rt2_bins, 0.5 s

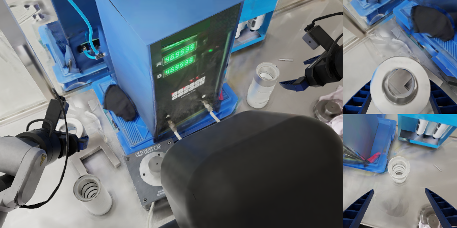R 325 -459 230, 55 14 -82, 26 -97 0, 101. L 483 163 123, 45 -35 -83, -61 -79 1, 83. Camera 15 81 955, 43 -22 -88, -45 -89 0

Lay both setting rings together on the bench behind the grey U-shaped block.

0 128 128 128 128 128 128 0 169 127 92 129 127 143 148
